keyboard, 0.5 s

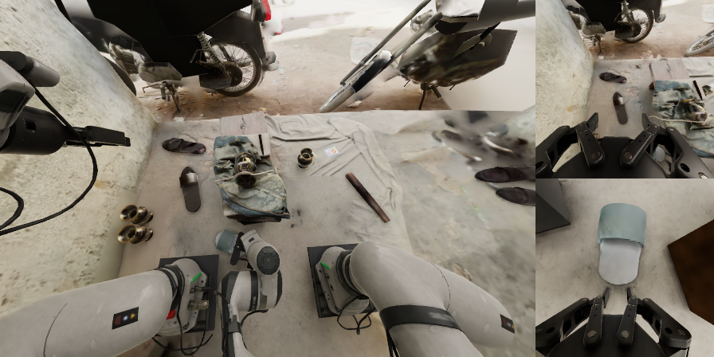R -43 822 -17, -19 98 6, 24 -1 97, 40. L -371 315 228, -3 87 49, 100 1 6, 89. Camera 864, 4 91 41, 100 -5 0

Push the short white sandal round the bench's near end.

R> a1 f1 x1
